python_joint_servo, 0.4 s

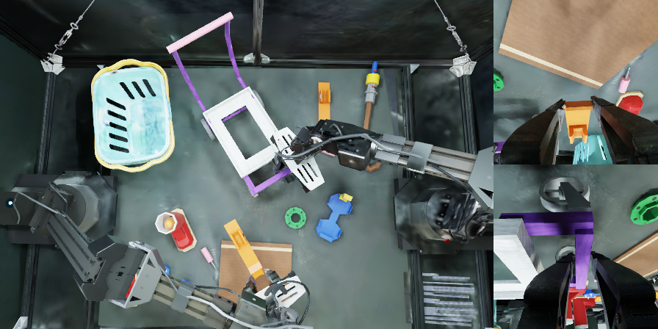R joints -24 10 19 24 53 113, 90 -65 95, -25 25 -94, -85 -52 8, 14. L joints -22 49 -47 11 103 37, -150 -15 109, 28 17 -94, -51 86 0, 25. Camera 3 7 866, 15 2 -99, 1 -100 -1
right.servo_j([-0.418, 0.180, 0.339, 0.419, 0.933, 1.975])
right.gripper.move(0.014)
left.servo_j([-0.376, 0.858, -0.826, 0.192, 1.806, 0.652])
left.gripper.move(0.025)

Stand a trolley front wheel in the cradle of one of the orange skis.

right.servo_j([-0.495, 0.298, 0.155, 0.415, 1.032, 1.937])
right.gripper.move(0.000)
left.servo_j([-0.287, 0.825, -0.689, 0.212, 1.686, 0.713])
left.gripper.move(0.000)
